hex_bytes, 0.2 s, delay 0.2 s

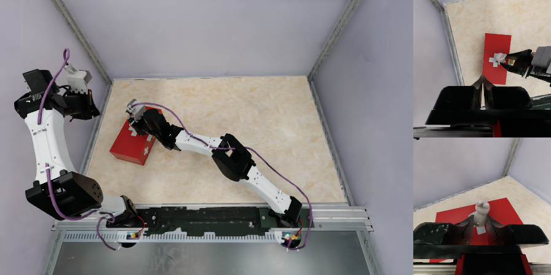R -338 726 481, -85 15 51, 52 1 86, 26. L -425 598 446, 14 72 68, 98 -2 -19, 0. Camera 862, -2 88 48, 100 3 0

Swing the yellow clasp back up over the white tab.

8008047F9800800800FFF802803806800800800FFF
